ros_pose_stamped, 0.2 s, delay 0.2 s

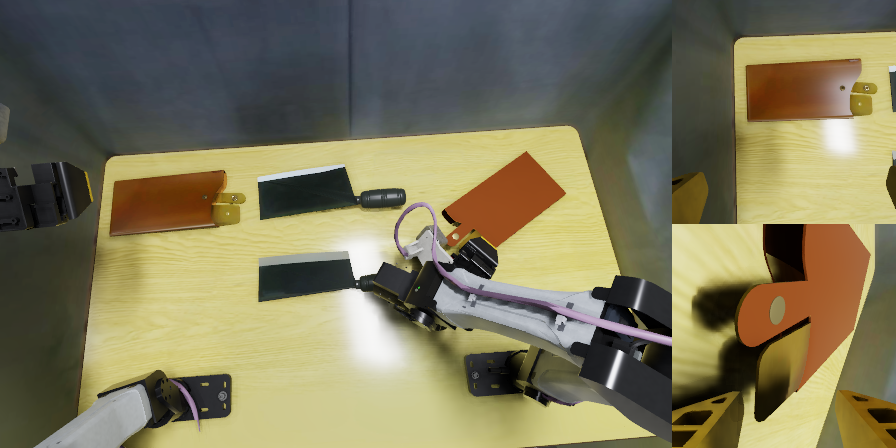R 207 -247 40, 54 -64 -55, 38 -40 83, 48. L 278 359 299, 47 1 -88, 2 -100 0, 91. Camera 94 17 697, 28 -2 -96, -7 -100 0
right_pose: {position: {x: 0.2066, y: -0.2465, z: 0.0395}, orientation: {x: 0.821, y: 0.317, z: 0.156, w: 0.448}}
right_gripper: {position: 0.0479}
left_pose: {position: {x: 0.2775, y: 0.3594, z: 0.2995}, orientation: {x: -0.971, y: -0.010, z: -0.241, w: 0.002}}
left_gripper: {position: 0.0911}

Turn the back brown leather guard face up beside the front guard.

right_pose: {position: {x: 0.2238, y: -0.2531, z: 0.0331}, orientation: {x: 0.822, y: 0.318, z: 0.167, w: 0.442}}
left_pose: {position: {x: 0.2774, y: 0.3594, z: 0.2994}, orientation: {x: -0.971, y: -0.010, z: -0.241, w: 0.002}}
left_gripper: {position: 0.0922}
